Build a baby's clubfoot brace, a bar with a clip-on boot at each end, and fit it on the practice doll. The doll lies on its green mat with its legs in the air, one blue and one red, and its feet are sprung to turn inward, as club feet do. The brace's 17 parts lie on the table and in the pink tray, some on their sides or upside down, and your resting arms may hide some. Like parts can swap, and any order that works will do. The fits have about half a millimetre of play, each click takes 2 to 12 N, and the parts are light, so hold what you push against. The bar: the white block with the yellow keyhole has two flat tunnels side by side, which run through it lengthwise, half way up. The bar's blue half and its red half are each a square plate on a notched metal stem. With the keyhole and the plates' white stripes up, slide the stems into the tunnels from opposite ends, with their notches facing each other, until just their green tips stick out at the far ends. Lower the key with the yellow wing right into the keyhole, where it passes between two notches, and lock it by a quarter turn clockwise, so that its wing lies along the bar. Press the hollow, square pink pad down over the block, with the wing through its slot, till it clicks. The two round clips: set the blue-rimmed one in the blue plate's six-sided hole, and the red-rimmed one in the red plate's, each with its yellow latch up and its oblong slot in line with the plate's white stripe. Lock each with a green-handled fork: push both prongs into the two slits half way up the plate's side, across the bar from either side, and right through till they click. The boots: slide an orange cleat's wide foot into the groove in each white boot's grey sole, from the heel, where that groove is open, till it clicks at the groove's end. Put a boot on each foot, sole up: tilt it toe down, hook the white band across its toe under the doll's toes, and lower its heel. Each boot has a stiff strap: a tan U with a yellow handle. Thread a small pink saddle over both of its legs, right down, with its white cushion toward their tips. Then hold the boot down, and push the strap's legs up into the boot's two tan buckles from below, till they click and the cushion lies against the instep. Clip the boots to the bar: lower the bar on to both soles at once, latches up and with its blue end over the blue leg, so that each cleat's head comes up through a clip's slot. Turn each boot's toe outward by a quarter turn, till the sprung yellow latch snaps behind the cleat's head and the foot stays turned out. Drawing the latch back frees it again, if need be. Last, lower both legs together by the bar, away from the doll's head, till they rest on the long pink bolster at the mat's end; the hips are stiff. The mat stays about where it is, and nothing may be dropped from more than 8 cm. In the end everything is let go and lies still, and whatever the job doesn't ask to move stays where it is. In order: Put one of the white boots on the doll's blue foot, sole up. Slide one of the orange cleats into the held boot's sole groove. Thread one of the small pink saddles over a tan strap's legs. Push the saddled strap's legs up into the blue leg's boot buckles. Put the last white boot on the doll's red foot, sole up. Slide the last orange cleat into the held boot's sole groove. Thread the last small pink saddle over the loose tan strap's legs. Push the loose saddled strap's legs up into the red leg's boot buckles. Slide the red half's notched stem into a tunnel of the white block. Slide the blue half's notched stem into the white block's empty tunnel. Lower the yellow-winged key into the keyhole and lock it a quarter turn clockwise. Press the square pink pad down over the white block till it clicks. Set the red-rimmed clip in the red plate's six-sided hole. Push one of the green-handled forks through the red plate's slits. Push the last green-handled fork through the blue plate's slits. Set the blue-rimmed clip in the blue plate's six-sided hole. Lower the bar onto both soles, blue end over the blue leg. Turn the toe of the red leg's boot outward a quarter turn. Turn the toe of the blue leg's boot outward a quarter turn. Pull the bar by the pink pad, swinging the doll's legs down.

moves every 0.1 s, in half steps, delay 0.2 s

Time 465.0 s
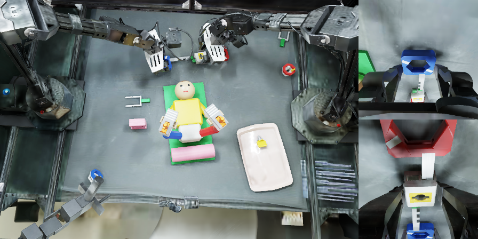C574 R523727376475597494520499402035 L491724368544590509481499598054

R507510494 L501508481501510503490
R506510496 L503506482501510503490
R507510494 L500508483501510503490
R506510496 L498508482502510505490
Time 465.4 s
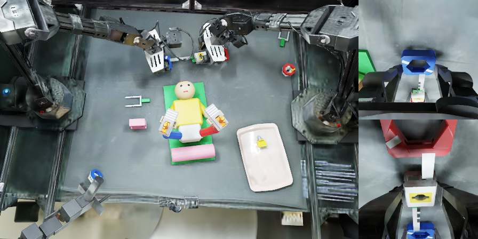C574 R523727376475597494520499402035 L492724368544590509481499598054

R507510494 L498508482502510505490
R507510494 L501508481501508503490
R507510494 L500506483501508503490
R507510494 L501508481501510503490
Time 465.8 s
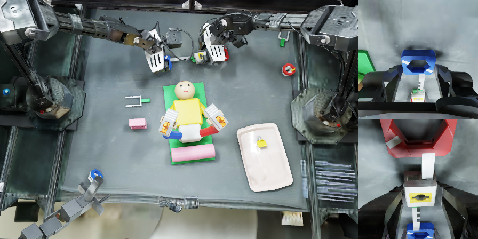C574 R523727376475597494520499402035 L492724368543590509482499598054

R507510494 L499508480500508504490
R507510494 L501508481501508503490
R504508495 L504508480501506503490
R503508497 L506508479501502503490
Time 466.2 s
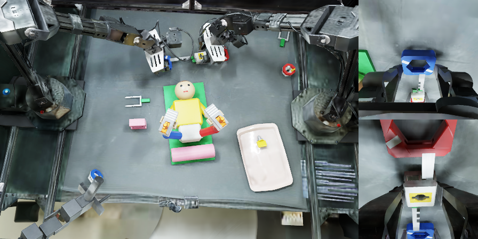C574 R523727376475597494520499402035 L492724368544590509481499598054

R504508495 L504510478
R504508495 L504510478501508503490
R503506497 L504508480501510503490
R504508495 L503508482501508503490
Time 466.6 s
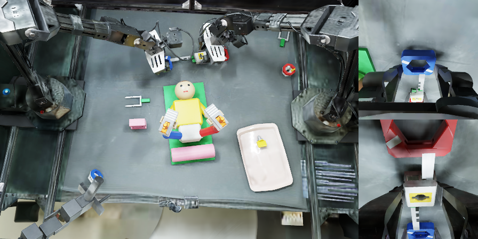C574 R523727376475597494520499402035 L492724368543589510478499598054

R503508497 L503508482501508503490
R503508497 L503508482501510503490
R506508496 L503506482501510503490
R503508497 L501508481501510503490
R503508497 L500508483503510503490
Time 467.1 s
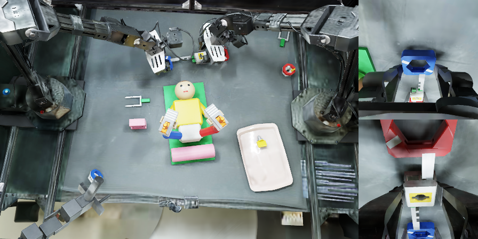C574 R523727376475597494520499402035 L492724368544589510478500598054

R506508496 L500506483503510503490
R503508497 L501508481500510504490
R503508497 L501508481500508504490
R503508497 L501508481501508503490
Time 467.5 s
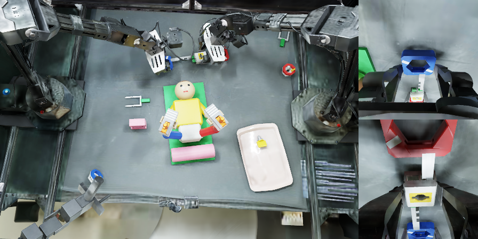C574 R523727376475597494520499402035 L492724368544589511478499598054

R503508497 L501508481501508503490
R503508497 L501508481501510503490
R503508497 L499510480500510504490
R503508497 L501508481500508504490
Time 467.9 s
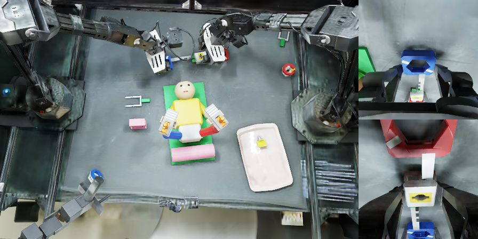C574 R523727376475597494520499402035 L493724368544589511478499598054

R503508497 L501508481503510503490
R503508497 L501508481503510503490
R504510495 L499510480500510504490
R503508497 L500508478500508504490
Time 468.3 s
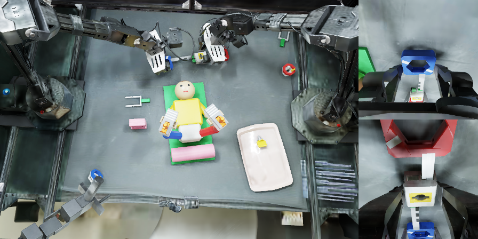C574 R523727376475597494520499402035 L492724368544589511478499598054

R503508497 L499510480500508504490
R503508497 L501508481501510503490
R503508497 L502508479501510503490
R505508498 L502510479500510504490
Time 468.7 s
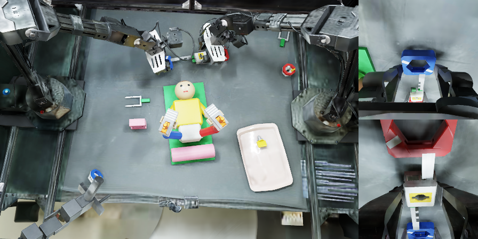C574 R523727376475597494520499402035 L492724368544589511478499598054

R503508497 L505508483503510503490
R503508497 L507508483503510503490
R503508497 L509506482503510503490
R503508497 L511504483501510503490
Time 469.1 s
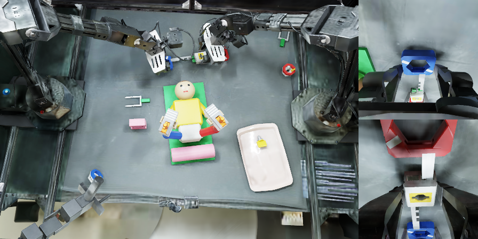C574 R523727376475597494520499402035 L492724368544589511478499598054

R503508497 L509506482503510503490
R503506497 L507506481503510503490
R503508497 L504508480501510503490
R503508497 L505506481501510503490
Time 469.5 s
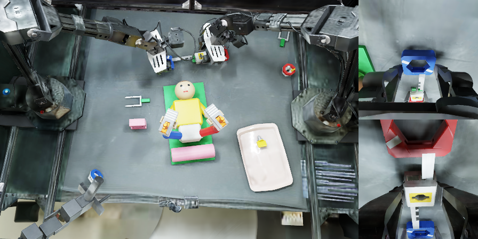C574 R523727376475597494520499402035 L494724368544589511479498598054

R504506500 L503506482501510503490
R503506497 L508508484502510501490
R503506499 L515510484503510499490
R503506497 L517512485503508499490
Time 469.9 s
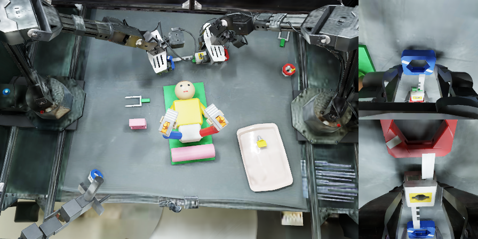C574 R523727376475597494520499402035 L494724368544589511479499598054

R503506497 L513512484504510500490
R503506499 L509510482502510501490
R501506498 L505506483501510503490
R503506499 L503506482501510503490
